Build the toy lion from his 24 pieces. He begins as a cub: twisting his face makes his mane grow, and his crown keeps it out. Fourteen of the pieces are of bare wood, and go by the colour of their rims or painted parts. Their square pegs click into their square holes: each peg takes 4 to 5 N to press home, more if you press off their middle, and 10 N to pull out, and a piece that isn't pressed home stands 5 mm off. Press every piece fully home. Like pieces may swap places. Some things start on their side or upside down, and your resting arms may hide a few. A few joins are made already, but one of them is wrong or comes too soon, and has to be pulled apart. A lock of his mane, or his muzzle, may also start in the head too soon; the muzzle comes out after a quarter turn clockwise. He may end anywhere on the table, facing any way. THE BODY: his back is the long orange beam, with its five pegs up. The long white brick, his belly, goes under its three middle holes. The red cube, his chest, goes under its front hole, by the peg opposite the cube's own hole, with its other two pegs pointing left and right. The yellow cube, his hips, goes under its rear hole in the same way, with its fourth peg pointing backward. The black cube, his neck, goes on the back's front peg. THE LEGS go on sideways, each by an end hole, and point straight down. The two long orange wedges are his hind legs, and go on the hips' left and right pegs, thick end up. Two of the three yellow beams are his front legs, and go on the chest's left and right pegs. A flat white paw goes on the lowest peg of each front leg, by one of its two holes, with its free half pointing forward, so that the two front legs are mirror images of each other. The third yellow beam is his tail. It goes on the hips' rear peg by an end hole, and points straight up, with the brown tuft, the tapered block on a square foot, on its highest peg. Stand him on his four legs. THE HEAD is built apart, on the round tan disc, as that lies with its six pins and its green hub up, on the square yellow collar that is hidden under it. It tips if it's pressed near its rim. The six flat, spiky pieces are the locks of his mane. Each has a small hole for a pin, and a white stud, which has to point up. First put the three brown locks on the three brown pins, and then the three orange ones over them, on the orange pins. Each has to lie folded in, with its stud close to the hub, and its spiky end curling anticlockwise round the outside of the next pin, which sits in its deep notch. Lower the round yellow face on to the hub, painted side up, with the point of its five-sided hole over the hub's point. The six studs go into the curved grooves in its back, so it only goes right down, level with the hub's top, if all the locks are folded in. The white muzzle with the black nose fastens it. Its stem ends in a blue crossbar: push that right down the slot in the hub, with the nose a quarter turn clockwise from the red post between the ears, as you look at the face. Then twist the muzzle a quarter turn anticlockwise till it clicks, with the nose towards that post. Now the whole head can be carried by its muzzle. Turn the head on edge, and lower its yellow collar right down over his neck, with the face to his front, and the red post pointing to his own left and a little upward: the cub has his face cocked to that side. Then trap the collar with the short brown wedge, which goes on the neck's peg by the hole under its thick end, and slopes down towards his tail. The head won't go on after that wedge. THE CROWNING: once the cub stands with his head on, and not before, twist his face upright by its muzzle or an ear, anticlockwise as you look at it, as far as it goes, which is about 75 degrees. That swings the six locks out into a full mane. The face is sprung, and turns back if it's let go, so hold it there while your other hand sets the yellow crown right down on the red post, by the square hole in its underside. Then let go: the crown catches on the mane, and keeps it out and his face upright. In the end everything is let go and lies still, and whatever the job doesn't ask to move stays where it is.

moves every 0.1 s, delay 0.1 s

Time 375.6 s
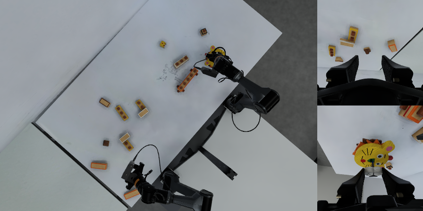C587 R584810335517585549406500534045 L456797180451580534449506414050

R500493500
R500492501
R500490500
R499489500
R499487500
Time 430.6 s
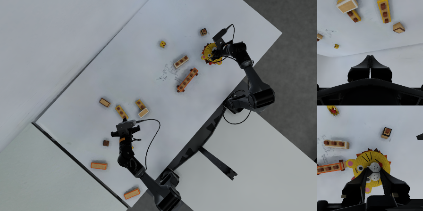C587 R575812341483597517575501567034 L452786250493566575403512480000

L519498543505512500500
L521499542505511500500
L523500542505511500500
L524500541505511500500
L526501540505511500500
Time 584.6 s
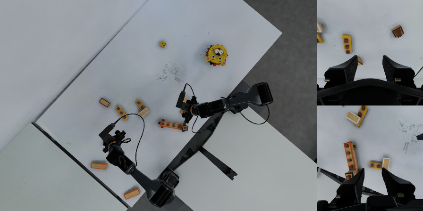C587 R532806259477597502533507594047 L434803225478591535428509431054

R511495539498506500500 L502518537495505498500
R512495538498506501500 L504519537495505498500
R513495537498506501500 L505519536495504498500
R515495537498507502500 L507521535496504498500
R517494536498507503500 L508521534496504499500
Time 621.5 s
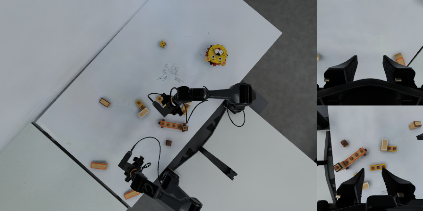C587 R510800256475594479430498571047 L459803184473594521447504415055

R493518463503485499500 L485483481505485507500
R495518462503485499500 L486483480505485507500
R498518462502485499500 L487483479505485507500
R499518462502485499500 L487483479505485507500
R499511475502490500500 L491486487504490506500
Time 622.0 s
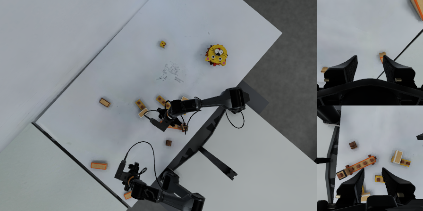C587 R509807240483596476416499555047 L455799174464592517465504406055

R500511474502490500500 L492485486504490506500
R501513470502489500500 L492484483503488507500
R503517464502487500500 L491483479503486508500
R502513475502490500500 L493485486503490506500
R503513475502490501500 L493485484503489506500
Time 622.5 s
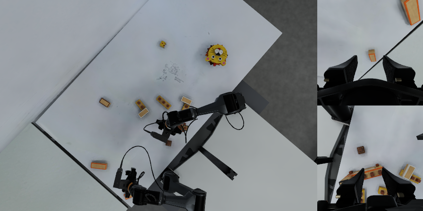C587 R511813227489596476409500541047 L453796166457589513480504402055

R505514472502489501500 L494483481503488507500
R507517466502487500500 L494482477503486508500
R509523465502487499500 L495481474502485509500
R509526468502488499500 L496480472502484510500
R507523475502491500500 L497481477501486509500
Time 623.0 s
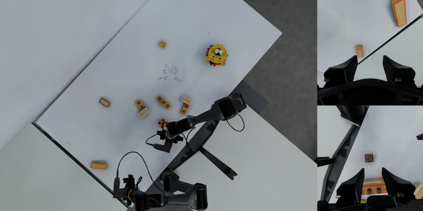C587 R515821215495597476403501526047 L452793156450587505498504400055

R503513486501495501500 L499483475501485509500
R501505495 L501484472501484509500
L501486477501487507500
L501496484501490506500
R501502501 L500504488501492506500
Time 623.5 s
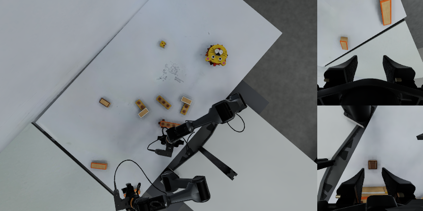C587 R516825210496597476402501520047 L454789145444583494517505402055

R501502501 L500505490501493506500
L499506494500496505500
R501501501 L499505498500498504500
R501501501 L499505500501499503500
L499504500501499503500
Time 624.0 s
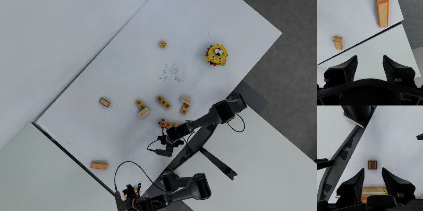C587 R516825210496597476402501520047 L454794142443581490523505403055

R501501501 L498503501500499503500
L498503501500499503500
L499503500500499503500
L499501500500499503500
L499498500500499503500
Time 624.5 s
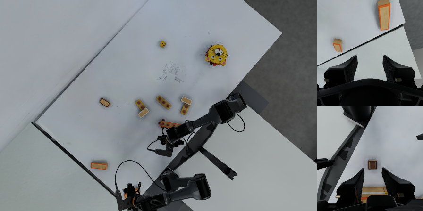C587 R516825210496597477402501520047 L454798142443581491523506403055

L499495499500499503500
L499495500500500503500
L499495500
L499495500
L498495500
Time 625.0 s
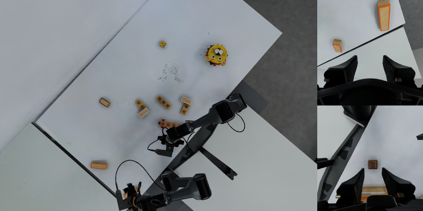C587 R516826210496597477402501520047 L455798142442581491523505403055

L498495500501499503500
L499495500501499503500
L499495500501499503500
L499495501501499503500
L499495501501499503500
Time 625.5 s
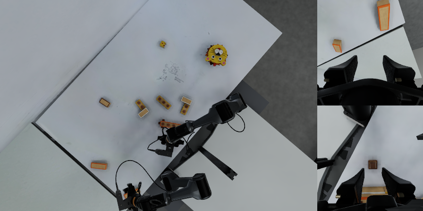C587 R516826210496597477402501520047 L454798142442581491523505403055

L498495501
L498495500
L498495500
L499495501
L499495501
L499495501
L499495500
L499495500
L499496501
L499496501
L498496501
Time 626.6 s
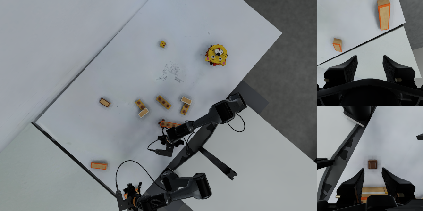C587 R516826210496597477402501520047 L455798142442581491523506403055

L498496500
L499496500
L499496500
R499508498 L499496500
R499515496 L498496500
R499519495 L498496500
R499520495 L499497501
R500518496 L499497500
R500516497 L499497500
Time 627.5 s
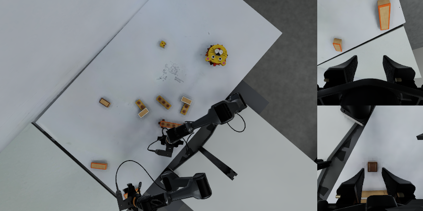C587 R515830209495597477402499519047 L454798142441581491523506403055

R500512497 L499497500
R501511497 L499497500
R501512497 L499497500
R501511498 L499497500
R501512497 L499497500
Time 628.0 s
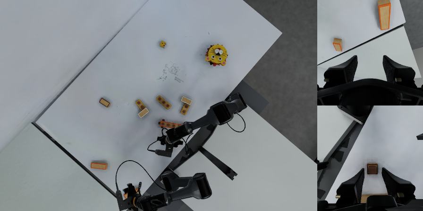C587 R515833209495597477402499519047 L454797142441580491523506403055

R501512497 L499497500
R502510497 L499498500
R502508498 L499498500
R502506498 L499498500
R502505498
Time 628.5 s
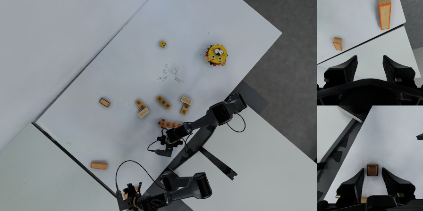C587 R515835209495597477402499519047 L454797142441580491524506403055

R502505498
R502505498
R502505498
R502505498
R501505498
R501504498
R501503499
R501503499
R501503498
R501503498
R501503499
R500503499
R501503499
R501503499
R501503499
R501503499
R501503499
R500502499
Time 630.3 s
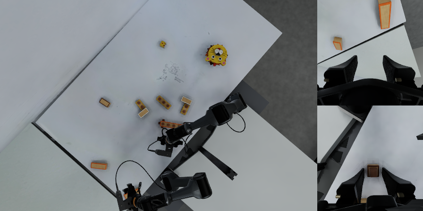C587 R515835208495597477402500519047 L454797142440580491523506403055

hold
hold
hold
hold
R499500500500501500460
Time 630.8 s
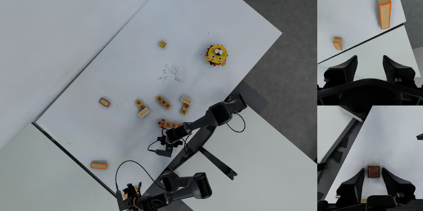C587 R516836208496597477402501519047 L454797142440580491523506403055

R499499500500501500460
R500499500500501500467
R499499500500501500470
R499499500500501500470
R499499500500501500470
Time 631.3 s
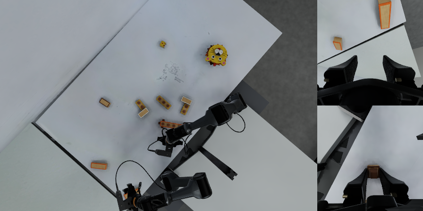C587 R516836208496597477402501519030 L454797142440580491523506403055

R498485504500503500490
R498470507500505500490
R498462517500510500490
R499459525501514500490
R500463533502519500490
R501467538502522499490
R504471540502523498490
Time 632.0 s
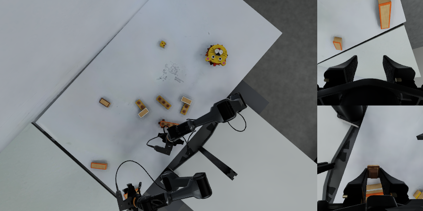C587 R515823213493597477406502535030 L454797142440580491523506403055

R506473540502523498490
R508475540502523499490
R509475539502524499490
R510476539501524499490
R511477539501524499490
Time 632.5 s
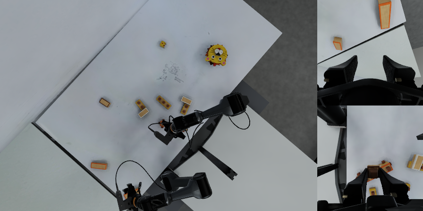C587 R516812227488598481422502563030 L454797142440580491523506403055

R513478538501523499490
R514479538501523499490
R516480537501524499490
R517480537501524500490
R518482536501524500490
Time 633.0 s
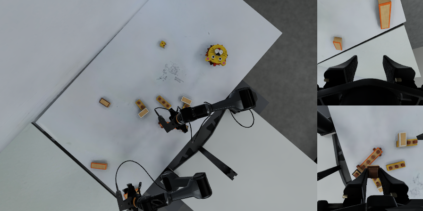C587 R521803241483598486449503586030 L454797142440580491523506403055

R518482536501524500490
R519484535501524500490
R519485534500524500490
R514491530500524500490
R509496526501524500490
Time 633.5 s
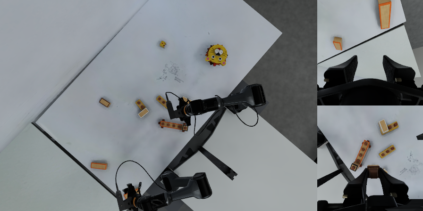C587 R525797252479597491476504597030 L454797142440580491523506403055

R500507519502523499490
R493514515502523498490
R487520512502523498490
R484524510502523498490
R482524509502524499490
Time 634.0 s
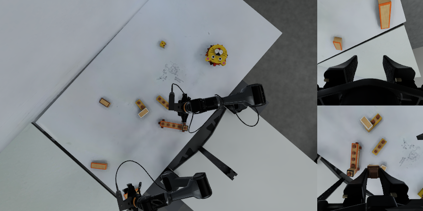C587 R523800258480598498508503600030 L454797142440580491523506403055

R482524508502524500490
R482524507502523501490
R482524506502523502490
R482525506502523502490
R483525505503523502490
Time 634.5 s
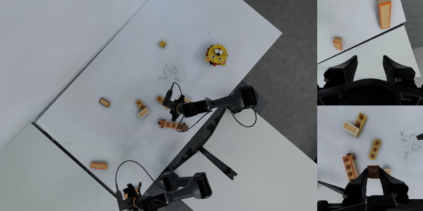C587 R516811261483598506540501592030 L454797142440580491523506403055

R488517505502515502490
R490515504502512503490
R491513505502510503490
R493515505502510502490
R496514504502507501490
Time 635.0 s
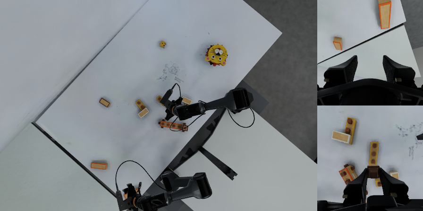C587 R511818262483598511558501581030 L454797142440580491523506403055

R497512504502505501490
R498510505502503501490
R498510506502503501490
R498510506502502500490
R498510507502502500490
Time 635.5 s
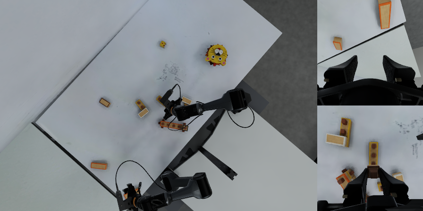C587 R510823263483598513564501577030 L454797142440580491523506403055

R499509507502502500490
R499506506
R500504506
R500502506
R500502506
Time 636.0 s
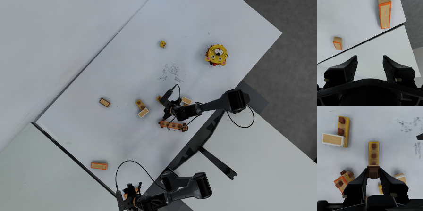C587 R510825263483598513565501576030 L454797142440580491523506403055

R500501506
R500501506
R500501506
R500501506
R500501506
R500501504
R500501502
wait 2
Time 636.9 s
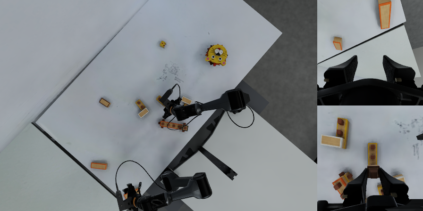C587 R510825264483597515565500576031 L454797142440580491523506403055

hold
R499502501
R498504502
R498505503500501500490
R498505503
R499505502
R499505502500502500490
R499504501
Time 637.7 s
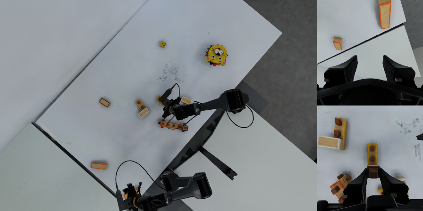C587 R509827265483597515566500575031 L454797142440580491523506403055

R499503501
R500502500
R500502500
hold
hold
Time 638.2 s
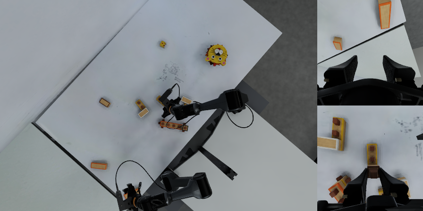C587 R509829265483597515567500574031 L454797142440580491523506403055

hold
hold
R500501500
R499501499500499500490
R500502499
R500501498
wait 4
R500501500
R500502499
R500502499500499500490
R500502499
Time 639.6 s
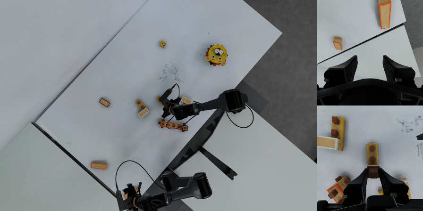C587 R509829265483597515566500575031 L454797142440580491523506403055

R500502499
R500503499
R501503499
R501504499
R501505499
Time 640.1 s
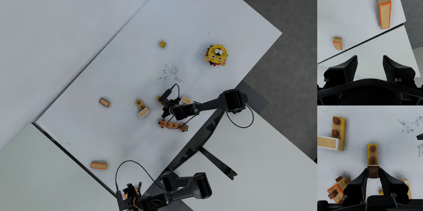C587 R509830265482597515566500575031 L454797142440580491523506403055

R502506499
R504507499500500498490
R506509498500501497490
R506509498500501497490
R506509498500501497490
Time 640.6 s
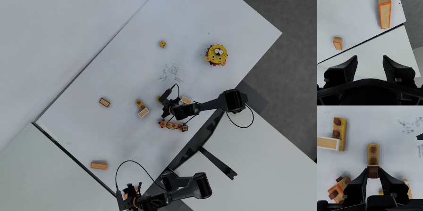C587 R508830265482597515566501575031 L454797142440580491523506403055

R506509498500500497490
R506509498500500497490
R506509498500500497490
R506508498500500497490
R506509498500500497490
R506509498499500497490
R505505498
R504501498500499498490
R504501499
R505502498
R504502500
R504502502
R503502502
R502503501
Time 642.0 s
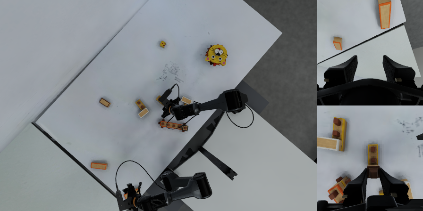C587 R508830265482597515566501575031 L454797142440580491523506403055

R502503499
R501503497
R502503496
R503504496
R503503497
R504502496
R504502499
R505502500
R504502500
R503503500
R503503500
R503503500
R503503498
R503503496
R503503497
R503503498
R503503498
R503503498
R503503498
R503502498
R502502498
R502502498
R502502498
R502502498
R502502498
R502502498
R502502498
R501502499
R501498499
R500495499
R500493500
R498491501
R497489501500499502490
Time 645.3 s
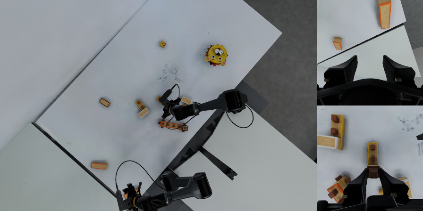C587 R509830264484598515567499574031 L454797142440580491523506403055

R496487501501499503490
R494485501501499503490
R494483501501499504490
R494486503500499504490
R495490503500499504490
